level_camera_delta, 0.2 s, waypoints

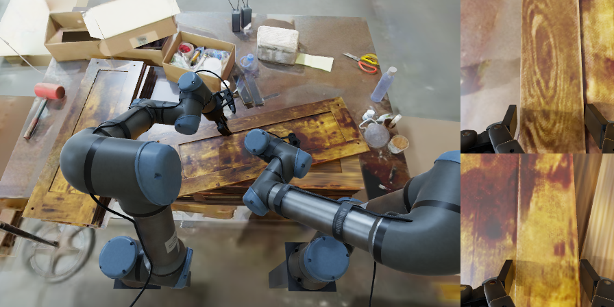R 197 980 462, 44 88 19, 24 9 -97, 67. L -28 980 627, 38 92 3, 25 -7 -97, 68. Camera 1174, -1 89 46, 100 2 0

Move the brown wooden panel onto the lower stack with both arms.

R500500500499500500500 L500500500500500500499
